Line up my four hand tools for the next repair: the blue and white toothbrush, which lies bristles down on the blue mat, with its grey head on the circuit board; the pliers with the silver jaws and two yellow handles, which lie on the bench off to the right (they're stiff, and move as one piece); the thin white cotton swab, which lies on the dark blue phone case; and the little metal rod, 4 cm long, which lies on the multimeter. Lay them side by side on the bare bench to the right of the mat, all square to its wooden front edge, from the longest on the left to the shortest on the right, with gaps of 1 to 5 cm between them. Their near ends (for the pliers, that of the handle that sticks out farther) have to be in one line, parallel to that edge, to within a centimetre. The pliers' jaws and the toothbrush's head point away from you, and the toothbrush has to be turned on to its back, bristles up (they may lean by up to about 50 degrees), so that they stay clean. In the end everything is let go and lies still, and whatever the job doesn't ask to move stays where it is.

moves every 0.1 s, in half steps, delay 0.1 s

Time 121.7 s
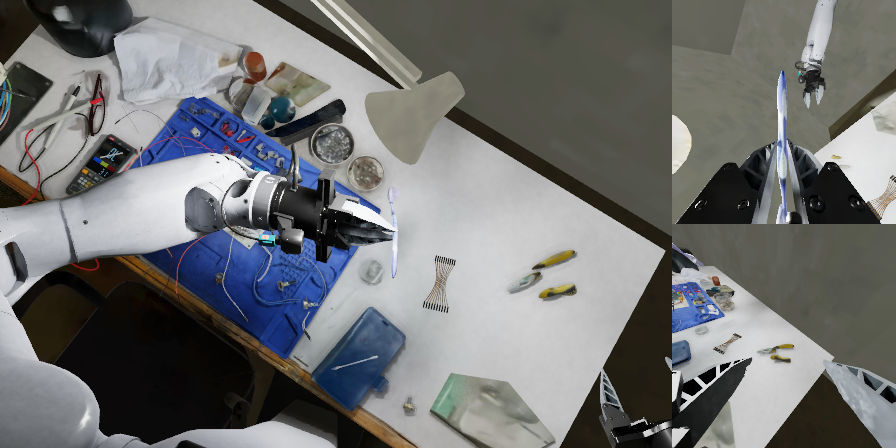C576 R599689251491554584595479524082e571622137 L520675288596485475497580440010e395651271

R435466616521442462500e592482575
R402462620526434464500e592484590
R375462612530428469500e588486602
R349462598532424475500e579490613
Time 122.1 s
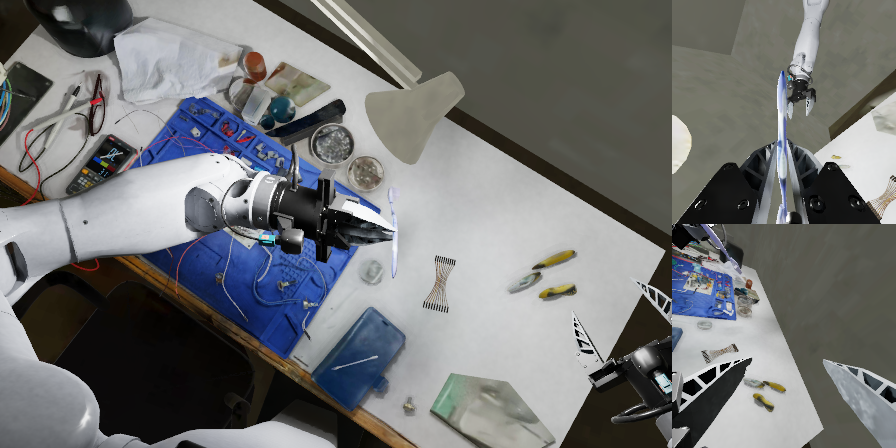C576 R581680274466543584567448554082e587619153 L520675288596485475497580440010e395651271

R331466576532422481500e568492619
R321468550532422488500e555496623
R323472524530426495500e541500619
R334480499523432501500e528504611
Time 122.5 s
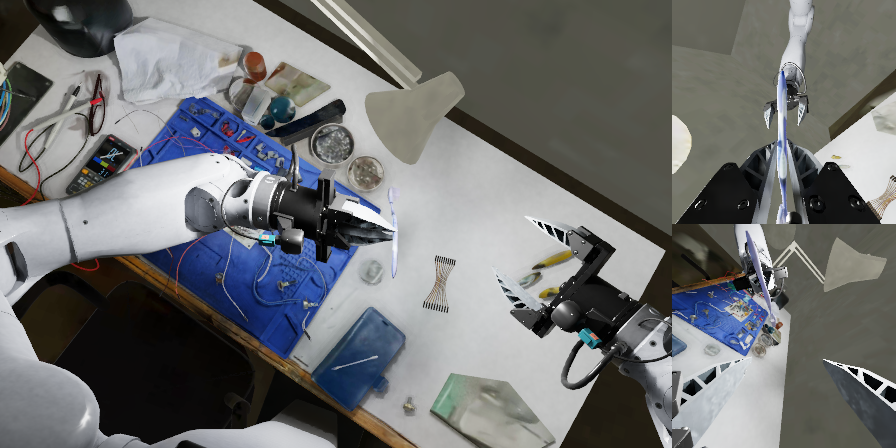C576 R547673285429530563527428564082e598618175 L520675288596485475497580440010e395651271

R354482484520438502500e518504599
R384480479518448503500e511502585
R416486481511462503500e503504562
R451496486505478503500e502502537
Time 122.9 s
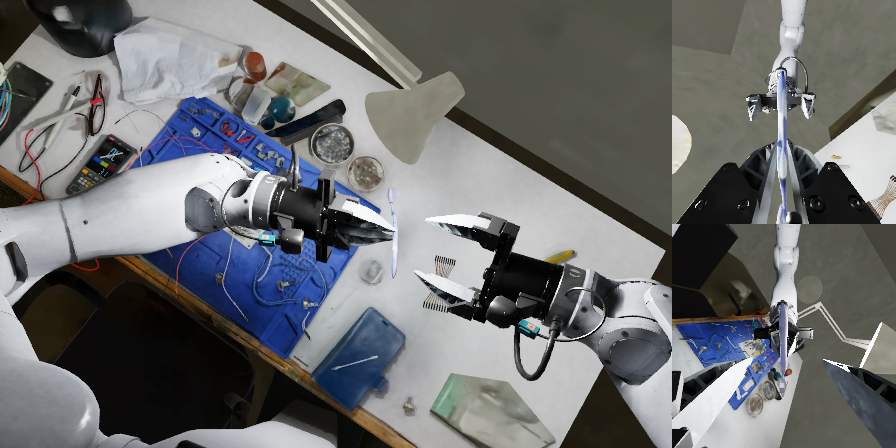C576 R523669281409522536505421561082e602619191 L520675288596485475497580440010e395651271

R479498494503492501500e501502516
R495502497
hold
hold
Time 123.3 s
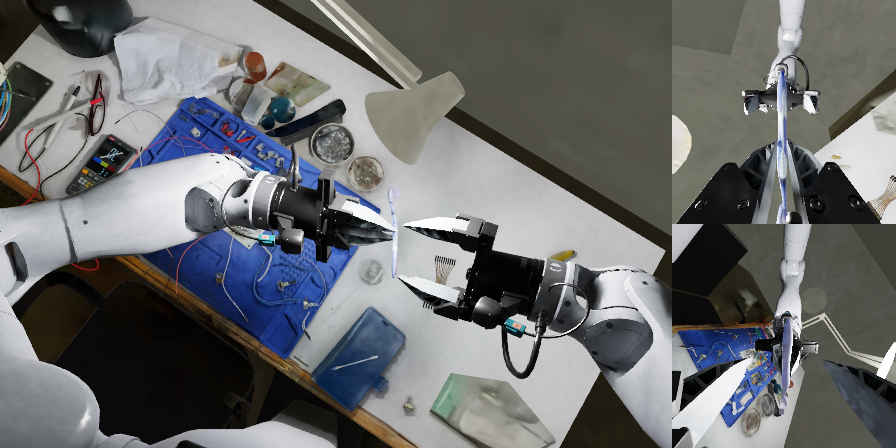C576 R520669280408521533503420560082e602619194 L520675288596485475497580440010e395651271

hold
R496500501500500500460
R494502502500500500460
R490502503500500500460
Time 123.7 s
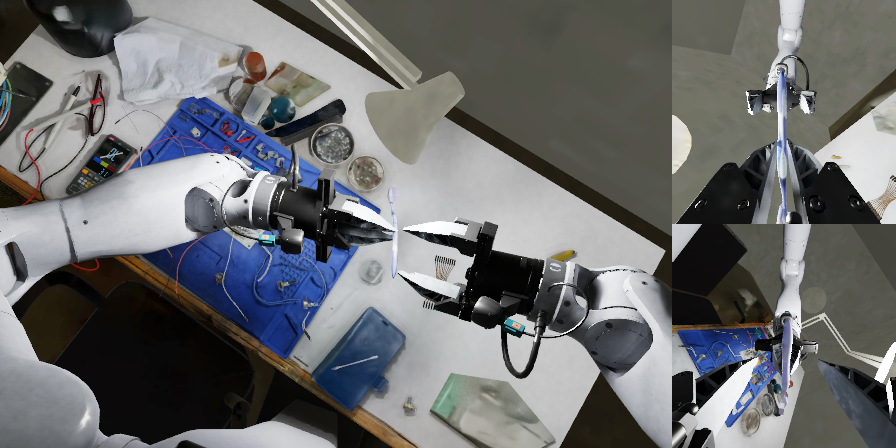C576 R520669281408521534504420560059e602619194 L520675288596485475497580440010e395652271

R488502502500498500477
R488502502500498500490
R490502503
R490502503
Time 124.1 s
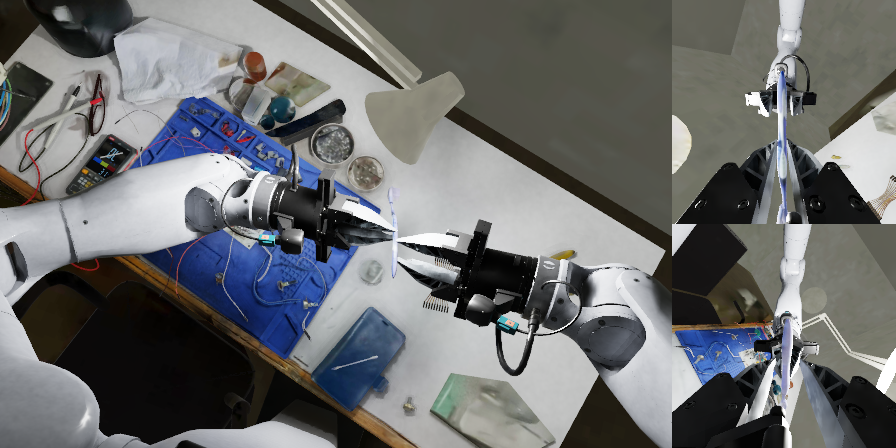C576 R519669281408521533503420560027e602619196 L520675288596485475497580440010e395652271

R490502501
R494502500500500500473
R496500499500500500473
R498500501500500500487
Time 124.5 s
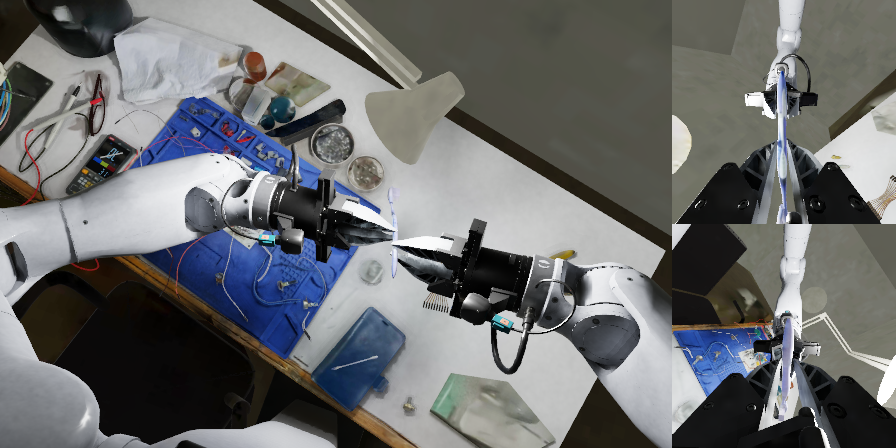C576 R517670282408522534503420560011e602619196 L520675288596484475497580440010e395652271

R498498501500498500490
R498498501500498500490
R498498501500500500490
hold
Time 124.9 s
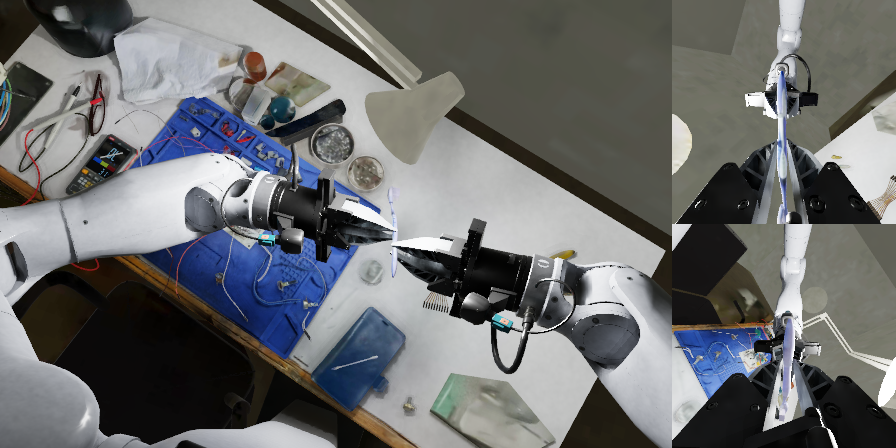C576 R517670282408522533503420560011e602619197 L520675288596484475497580440010e395651271

hold
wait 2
L499498498500500500514
L500500500500500500512
L500500500500500500509
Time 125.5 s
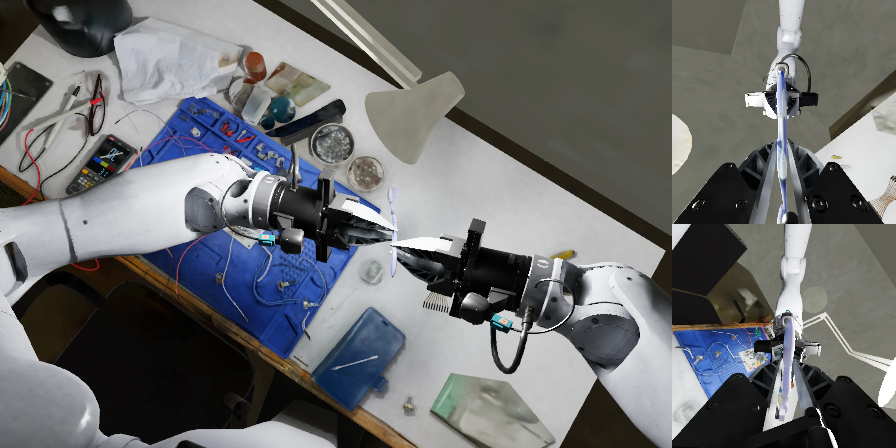C576 R517670282408522533503420560011e602619196 L520675288595484475497580440016e395651271

hold
hold
hold
L496502501498500501524
L492502502498500501524
